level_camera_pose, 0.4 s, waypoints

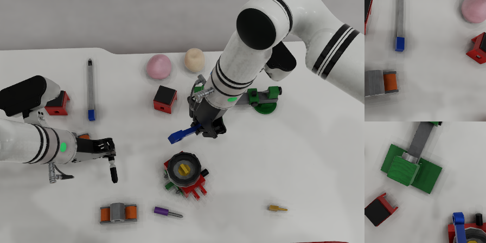R 31 634 305, -22 97 4, 54 15 -83, 10. L -148 681 270, 36 89 29, 91 -40 11, 8. Camera 796, 0 90 45, 100 0 0
R508659326478597504554515417010 L463670318536589529591460511008

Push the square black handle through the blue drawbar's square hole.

R508659326478597504554515417000 L477654330560564548566427516000
